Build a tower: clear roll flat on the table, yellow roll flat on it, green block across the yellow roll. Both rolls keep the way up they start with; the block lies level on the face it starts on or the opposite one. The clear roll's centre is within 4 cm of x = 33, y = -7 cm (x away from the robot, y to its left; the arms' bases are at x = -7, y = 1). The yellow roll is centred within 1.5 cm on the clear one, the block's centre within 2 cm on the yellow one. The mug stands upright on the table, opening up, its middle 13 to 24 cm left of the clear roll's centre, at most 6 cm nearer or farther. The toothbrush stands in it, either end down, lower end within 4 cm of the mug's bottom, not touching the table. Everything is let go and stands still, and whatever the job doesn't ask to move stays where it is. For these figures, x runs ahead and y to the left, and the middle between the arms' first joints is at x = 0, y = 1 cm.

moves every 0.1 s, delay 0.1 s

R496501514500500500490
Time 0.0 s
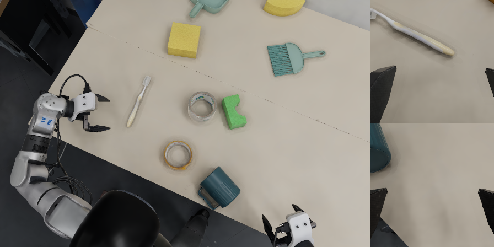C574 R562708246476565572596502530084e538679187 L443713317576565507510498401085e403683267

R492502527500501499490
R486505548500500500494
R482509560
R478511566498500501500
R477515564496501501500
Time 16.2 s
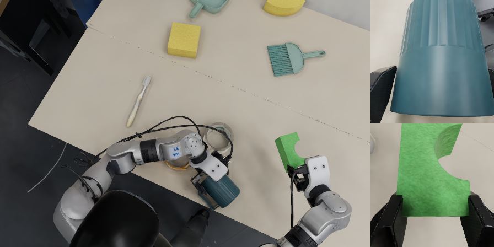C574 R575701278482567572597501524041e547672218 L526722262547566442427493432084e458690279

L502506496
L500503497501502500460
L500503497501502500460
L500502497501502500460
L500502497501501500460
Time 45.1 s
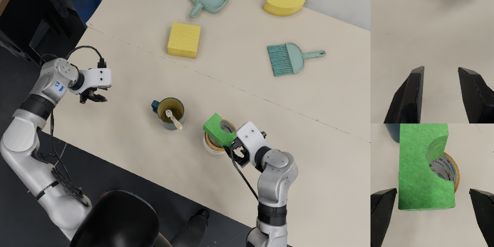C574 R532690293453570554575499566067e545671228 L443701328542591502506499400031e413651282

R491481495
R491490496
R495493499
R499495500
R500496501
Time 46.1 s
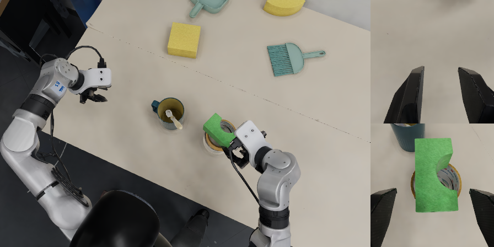C574 R530686292452569553574500567067e545668228 L443701328542591502506499400031e413651282

hold
hold
hold
hold
hold
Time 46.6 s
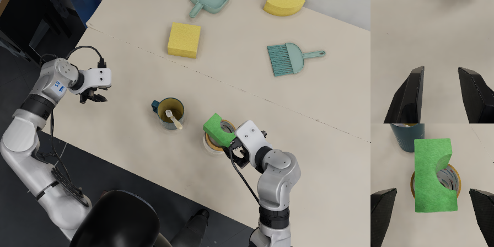C574 R530686292452569553575500567067e545668228 L443701328542591502506499400031e413651282

hold
hold
hold
hold
hold
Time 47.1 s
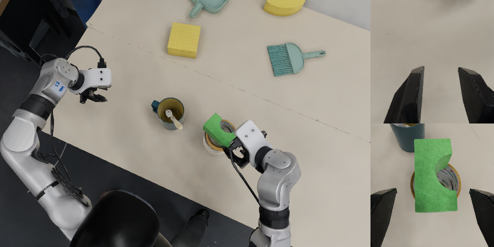C574 R530686292452569553575500567067e545668228 L443701328542591502506499400031e413651282

hold
hold
hold
hold
hold
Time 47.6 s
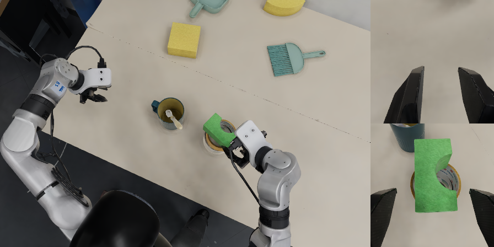C574 R530686292452569553574500567067e545668228 L443701328542591502506499400031e413651282

done
